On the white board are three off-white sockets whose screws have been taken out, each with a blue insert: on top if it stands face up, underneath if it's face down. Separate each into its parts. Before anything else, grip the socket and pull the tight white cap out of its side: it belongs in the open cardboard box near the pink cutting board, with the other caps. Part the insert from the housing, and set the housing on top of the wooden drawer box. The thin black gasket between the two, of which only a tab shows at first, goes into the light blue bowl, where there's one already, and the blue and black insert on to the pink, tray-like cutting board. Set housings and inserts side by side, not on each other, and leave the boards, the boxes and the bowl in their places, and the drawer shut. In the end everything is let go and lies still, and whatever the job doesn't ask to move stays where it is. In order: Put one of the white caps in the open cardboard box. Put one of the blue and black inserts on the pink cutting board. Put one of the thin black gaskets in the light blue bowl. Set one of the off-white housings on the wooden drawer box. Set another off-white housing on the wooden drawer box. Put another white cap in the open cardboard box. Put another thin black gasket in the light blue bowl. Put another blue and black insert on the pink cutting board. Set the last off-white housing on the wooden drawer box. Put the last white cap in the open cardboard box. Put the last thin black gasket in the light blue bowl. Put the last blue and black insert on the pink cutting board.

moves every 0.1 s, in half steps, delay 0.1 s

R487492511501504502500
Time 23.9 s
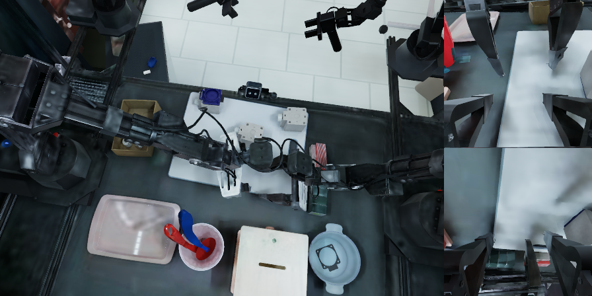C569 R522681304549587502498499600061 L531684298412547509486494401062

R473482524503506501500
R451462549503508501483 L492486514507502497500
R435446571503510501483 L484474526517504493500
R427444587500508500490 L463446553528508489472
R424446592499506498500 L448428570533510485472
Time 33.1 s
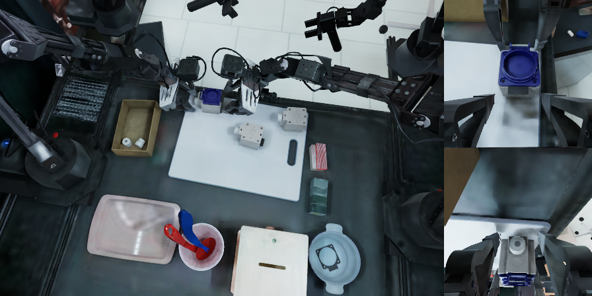C569 R485690363557582492511502599045 L508683358431572508488500401059

R510488498 L509504501
R506492500 L509504501
R503496501 L507504502
L506502504
L503500503
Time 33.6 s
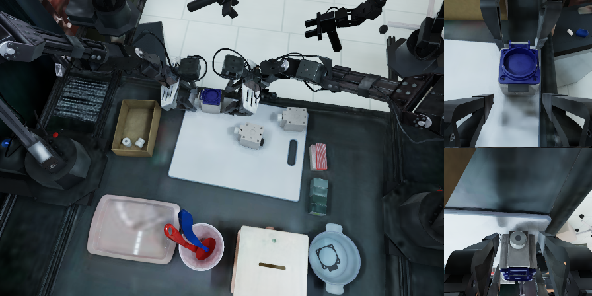C569 R486688363558581493512500599045 L508684358431572508488499401060

hold
hold
L484502502
L468506502
L454508503
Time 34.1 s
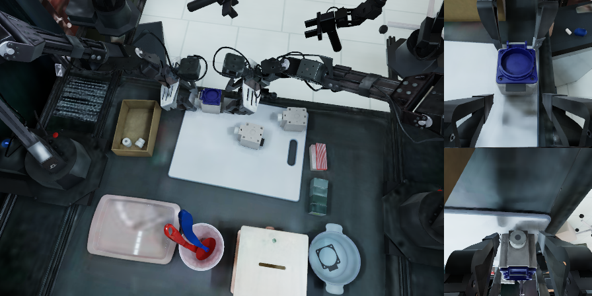C569 R487688363558581493512500599045 L508683359431572509486499401060

L448516499
L459516488499494498500
L474512489
L486514491
L491514493
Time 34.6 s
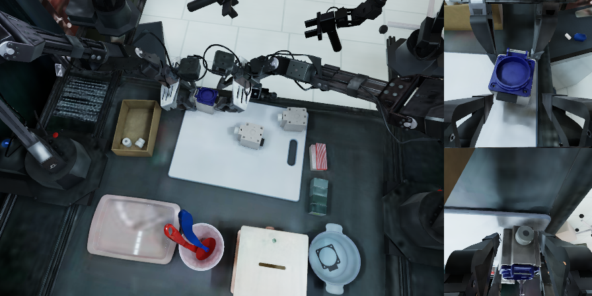C569 R487688363558581493512500599045 L502683360431572509486499401060

L490514491500496500479
L491512493500496500479
L490508491500498500487
L493504494
L496502495
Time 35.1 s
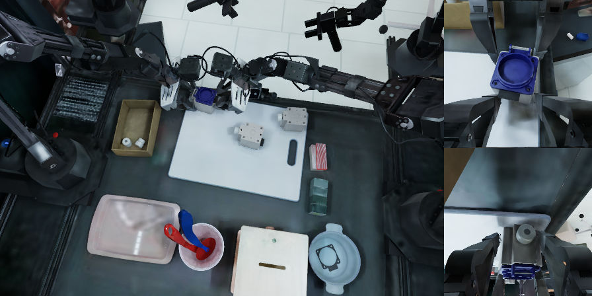C569 R487688363558581493512500599045 L501684360431572508486499401040

hold
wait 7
R486500503501500502508 L514498497500502500506
R474500510501500502508 L528496493498504501506
R473502513501516502505 L527490487498522501519
R477504511499532503500 L518480486500540500516
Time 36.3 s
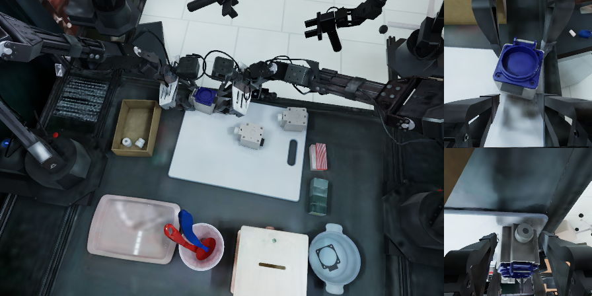C569 R485688364557582493514499599051 L503686358432573509484498401048

R487506510497536503500 L508480486501536502510
R492506512499534503500 L502482484503524501500
R494508507499520503500 L507488497503514501500
R495508504498508501500 L511490506502508499500
R496508501 L510490509
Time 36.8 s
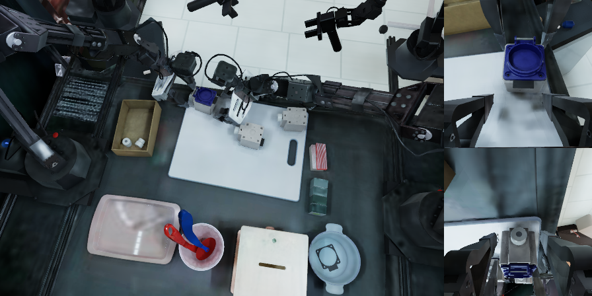C569 R483687366554582481534500594051 L503685354435572522465498406060

R496506501 L508486510
R498508501 L507488508
R499506503 L507486508
R499506503 L507490506
L507496506
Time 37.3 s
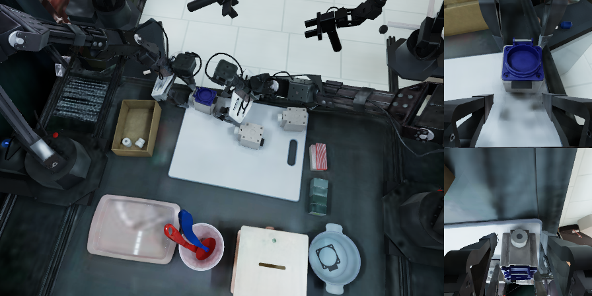C569 R483688366554582480534500594051 L503684355435572523465498406060

L506500504
L504500505
L503500503
L504500505
L501500504
hold
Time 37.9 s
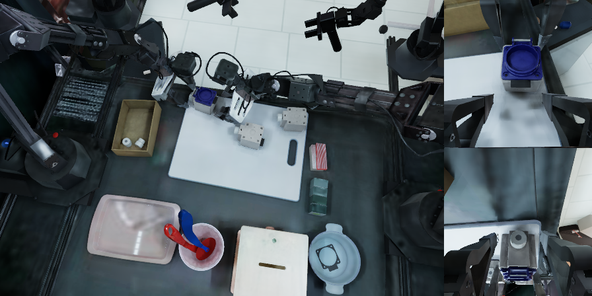C569 R483688366554582480534500594051 L504683355435572523464498407060

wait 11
L494500502501502502500
L488502503501506502500
L478504504
L470506505
L467512502
L464518497
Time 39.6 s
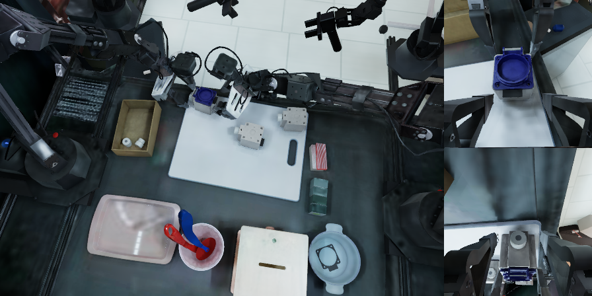C569 R483688366554582480534500594051 L502682358435571527460498408060

L462516496
L464516495
L474514493
L483516490
L487512488
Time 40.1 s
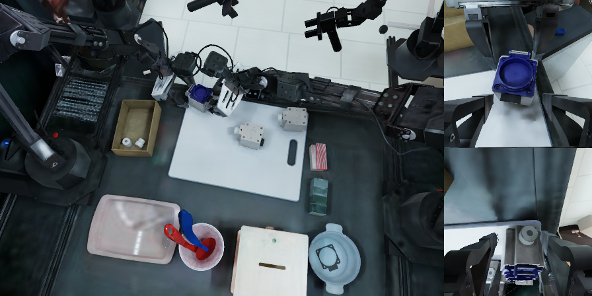C569 R483688366554582480534500594051 L497682360435571526460498408060

L491516488
L491510488500498500479
L495504493500498500479
L497502497500498500487
L499504498500498500489
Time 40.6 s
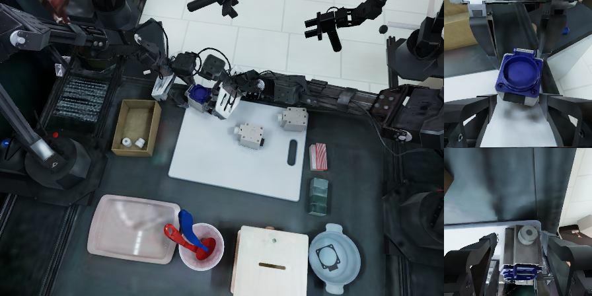C569 R483688366554582480534500594051 L496684359435572526461498408051

L499502498500498500489
L502502499500500500489
hold
hold
hold
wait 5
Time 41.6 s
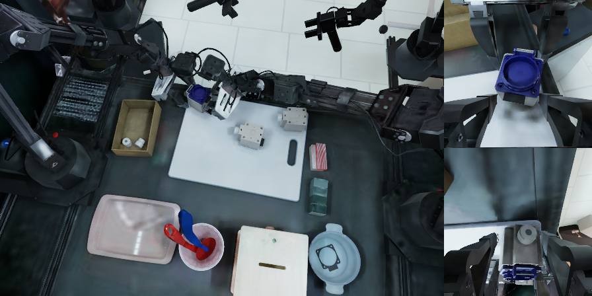C569 R483688366554582480534500594051 L495684359435571526462498408051

L503500497
L506498498
L512496493
L520496490
L522498491
L524498495
L517500500
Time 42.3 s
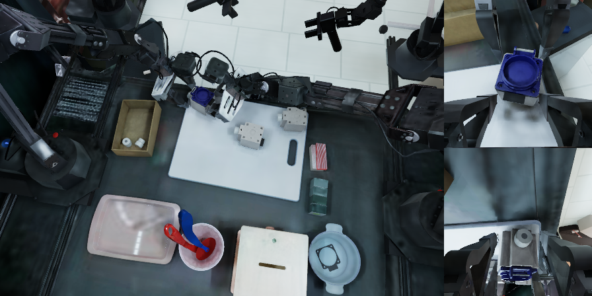C569 R483688366554582480534500594051 L498684357435572525462498407051

L512498504
L507498506
L506500504
L505498507
L504498505
L505498507
L505500507
L505500507
L505498507
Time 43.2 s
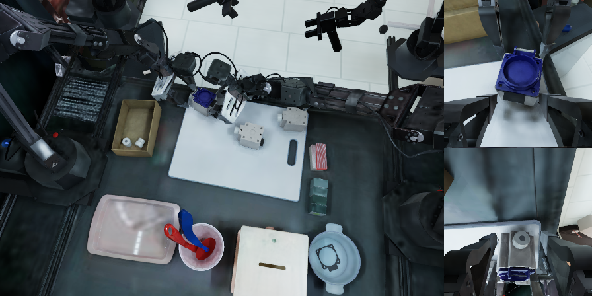C569 R483688366554582480534500594051 L499684356435572525463498407051

L504500505
L502498506
L501498504
hold
L497498499
L493498494
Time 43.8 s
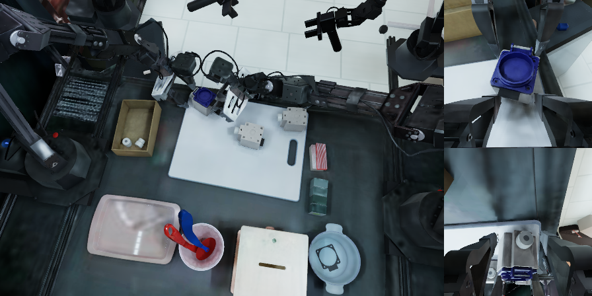C569 R483688366554582480534500594051 L500684357435572525462498408040

L500500500
L500500500
hold
hold
hold
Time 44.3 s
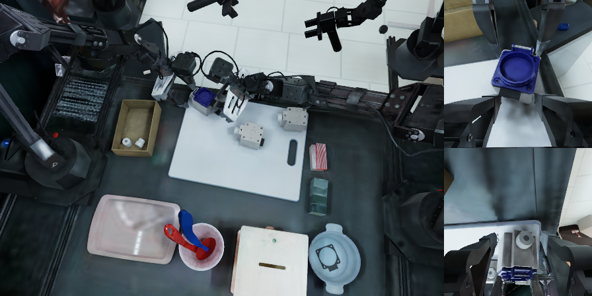C569 R483688366554582480534500594051 L500684357435572525462498408040

hold
hold
hold
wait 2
R499500498500500500494 L500500500499500498521
R499500498500500500494 L500502500499500498521
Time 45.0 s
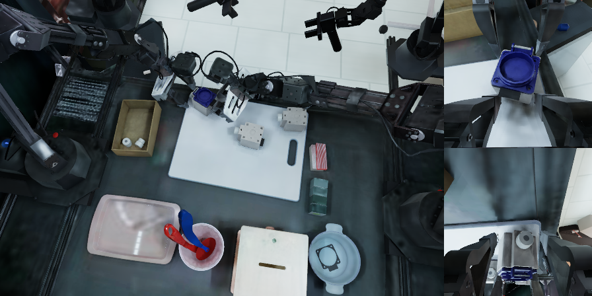C569 R483688366554582480534500594051 L500684357435572525462498408044

L498498501500500500513
L496496501
hold
hold
hold
R500500500500500500461
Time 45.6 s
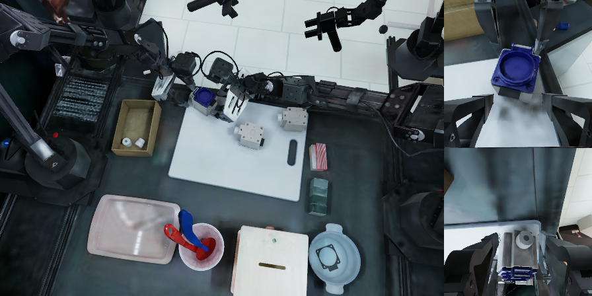C569 R483688366554582480534500594047 L501684357435572525462498407060

R500498500500500500461
R500500500500500500474
R500500500500500500486
R500500500500500500486
R498500501501500502486
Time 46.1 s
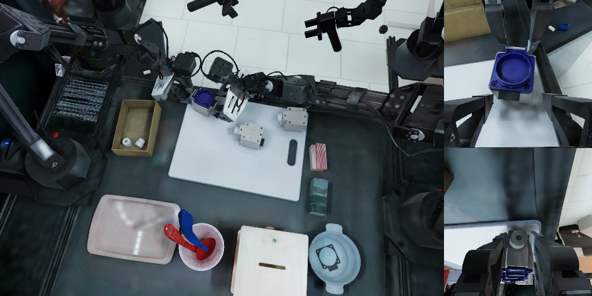C569 R483688366554582480534500594022 L500684357435572525462498408060

hold
hold
hold
hold
hold
hold
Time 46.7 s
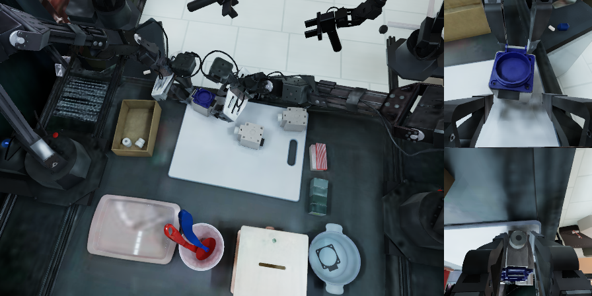C569 R483688366553582480534500594022 L500684357435572525462498408060

hold
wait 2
R502500499499500498519 L507500495500502500500
R500500500500500500519 L510498487500504500500
R501500502500500500515 L510498483500510500500
L506490483502514499500
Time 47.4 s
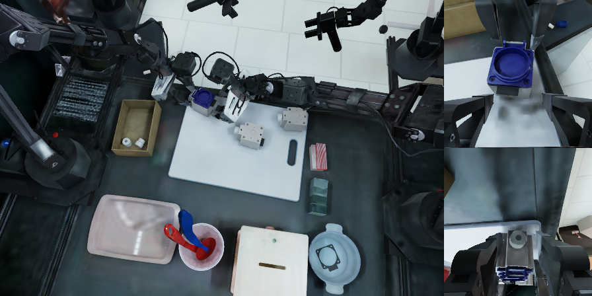C569 R483688366553582480534500594038 L502686357436573526459497409060

R502500499499504498500 L498486479504512500500
R503500497499510498500 L492486475504506500500
R504498499499514498500 L495488481
R503502497500516500500 L497486488
R502502499500510500500 L499488492
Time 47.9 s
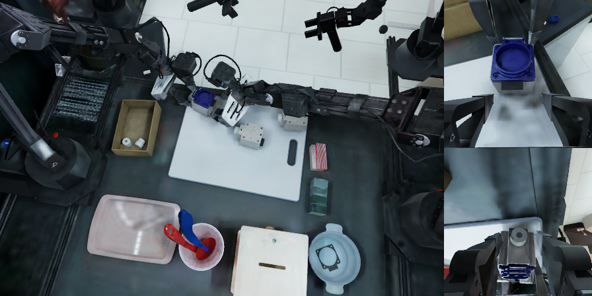C569 R483688365553582477540500592039 L502686355439573532452498413060

L499488492
L497492493
R498504501 L497494493
R498504501 L498498494
R498504501
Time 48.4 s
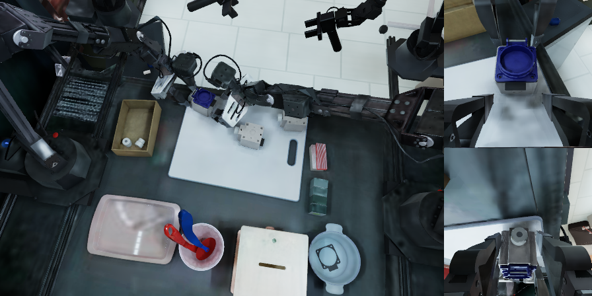C569 R484688365552582476542500591039 L502684354439572532452498412060

hold
hold
hold
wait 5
R500500500500500500467 L499502496498500501500
R500500500500500500467 L495498493497502503500
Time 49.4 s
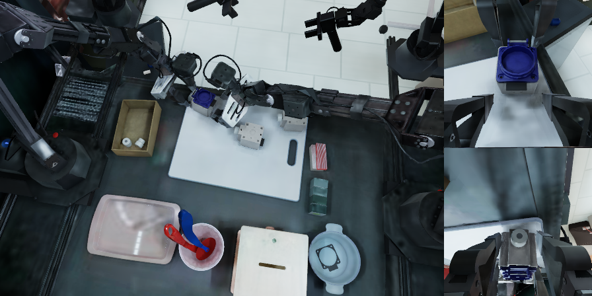C569 R483688365552582475543500590033 L502684354438572532452498412060

R500500500500500500480 L495500493
R500500500500500500484 L497500497
R500500500500500500484
R500500500500500500484
L493500503
L486500508
L479502513501500504500
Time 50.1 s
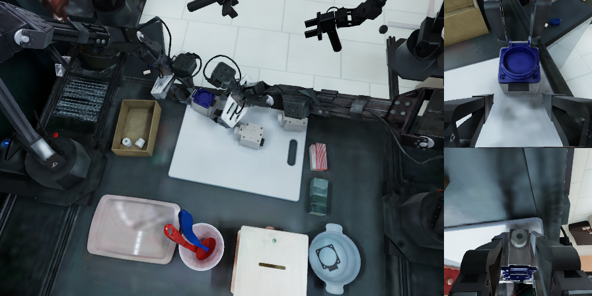C569 R483688365552582475543500590024 L501684354438572532451496413060

L475508514
L478512515503498501500
L480510514
L481512512503494497500
L481514512502494495500
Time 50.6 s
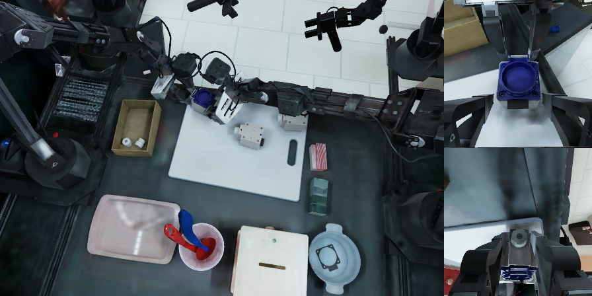C569 R483688365552582475543500590024 L497683356436570532452496412060

L488514509502496495500
L493512505
L496512501
R500500500500500500487 L499512503
R500500500500500500487 L496514500499500498479
